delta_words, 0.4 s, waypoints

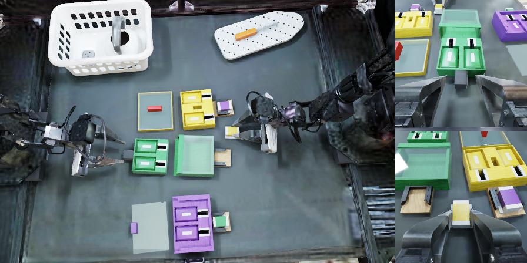R 104 803 300, -82 57 3, 4 1 100, 23. L -198 784 232, 83 56 -4, -3 -2 -100, 42. Camera 831, 0 94 34, 100 0 0

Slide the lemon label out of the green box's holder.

R right 0 tipaway 0 open 11 L down 1 tipaway 0 close 1
